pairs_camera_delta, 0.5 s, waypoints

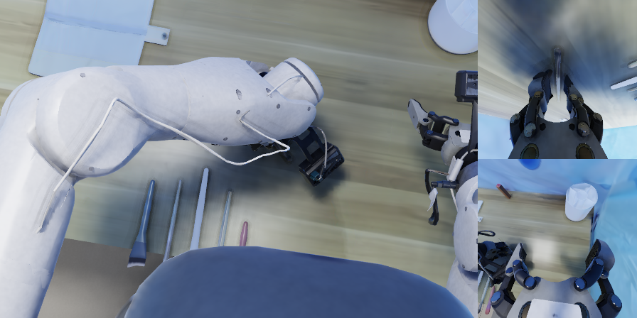R 308 -81 849, 0 -71 70, 100 2 2, 121. L 54 -41 1036, 0 16 99, -75 66 -10, 20. Camera 1030, 0 -16 -99

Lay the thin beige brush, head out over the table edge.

L: position x=+0 y=+0 z=+1 rotation rx=-0.3 ry=+0.1 rz=-0.1 grip=-20
